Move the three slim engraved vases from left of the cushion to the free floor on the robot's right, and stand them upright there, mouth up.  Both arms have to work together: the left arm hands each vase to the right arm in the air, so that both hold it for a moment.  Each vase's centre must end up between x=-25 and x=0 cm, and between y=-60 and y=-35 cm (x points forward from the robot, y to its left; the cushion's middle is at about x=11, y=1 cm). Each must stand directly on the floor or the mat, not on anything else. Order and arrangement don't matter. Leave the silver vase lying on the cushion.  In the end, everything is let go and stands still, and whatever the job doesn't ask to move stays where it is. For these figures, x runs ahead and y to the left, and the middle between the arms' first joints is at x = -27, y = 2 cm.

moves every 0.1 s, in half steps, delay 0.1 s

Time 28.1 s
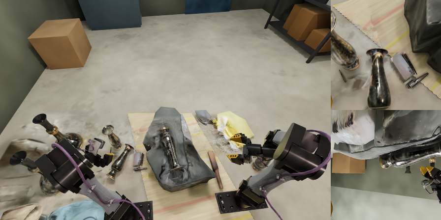C551 R578685335422550538459504409091 L413702342537567564588495453092

L482610522435494535500
L479608518438492537500
L476606515438490538500
L467598510439488540500
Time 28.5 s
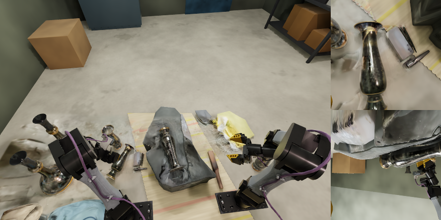C551 R578685335422550538459504409091 L417717347531586540587491452092

L459590508439488542500
L457584500443486542500
L459584490444486539500
L465578478453488532500
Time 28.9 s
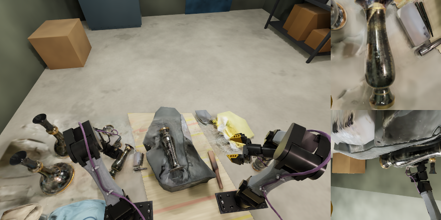C551 R578685335422550538459504409091 L415729353516597519589494455092

L468572474462490526500
L472550471473492519500
L475530474481494516500
L478518482487498515500
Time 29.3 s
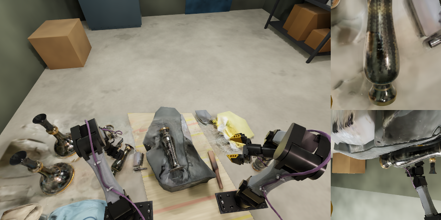C551 R578685335422550538459504409091 L414738352509599507591495459092

L479514486488498512500
L481514485488498512500
L481514485488500512500
L485512487490500510500
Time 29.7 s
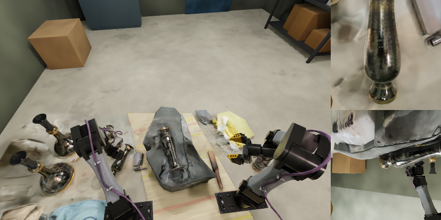C551 R578685335422550538459504409091 L413738352508600506592495460092

L489510488491500508500
L494506491495500505500
L497502496
hold
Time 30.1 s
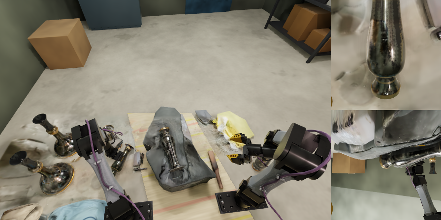C551 R578685335422550538459504409091 L411739350503600502592498461092

hold
hold
L500526498
L499552496
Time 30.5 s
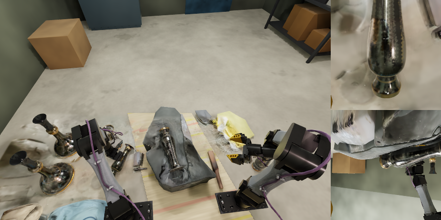C551 R578685335422550538459504409091 L411740350503600501592498461092

L499590496502502500500
L494610501
L489612514509502502500
L483604526511502504500
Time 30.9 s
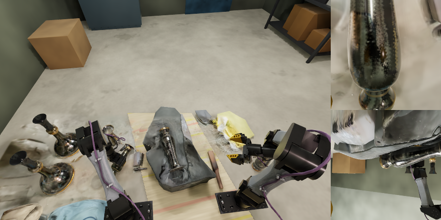C551 R578685335422550538459504409091 L414754345506600496592493461092

L480584532513502506500
L482570532516502507500
L487550525513502506500
L492544514509502502500
